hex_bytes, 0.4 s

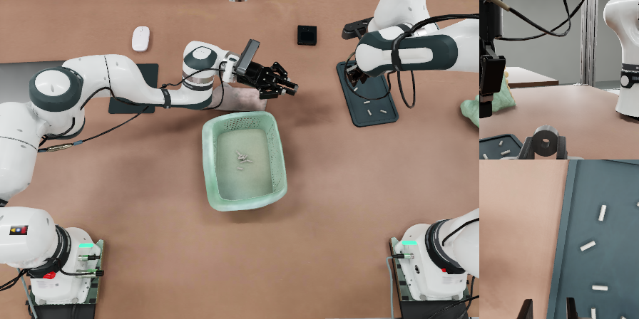R 370 903 600, 2 100 1, 95 -2 31, 30. L 158 887 561, 91 0 -40, -40 0 -91, 21. Camera 1035, 0 94 35, 100 1 0

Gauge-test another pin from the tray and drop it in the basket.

9F69DAB028017FF9FBAB1803803803800800800FFF
